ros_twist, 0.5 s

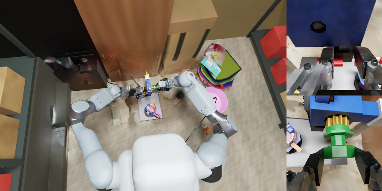R 540 -105 282, 23 52 -82, 96 4 29, 42. L 515 -39 224, 5 -86 -51, -100 -5 -2, 26. Camera 51 38 1493, 34 -2 -94, -11 -99 -1

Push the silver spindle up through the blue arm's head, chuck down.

right_twist: {linear: {x: 0.001, y: 0.018, z: 0.003}, angular: {x: -0.01, y: 0.05, z: 0.00}}
right_gripper: {position: 0.028}
left_twist: {linear: {x: 0.001, y: 0.000, z: 0.000}, angular: {x: 0.00, y: 0.00, z: 0.00}}
left_gripper: {position: 0.012}
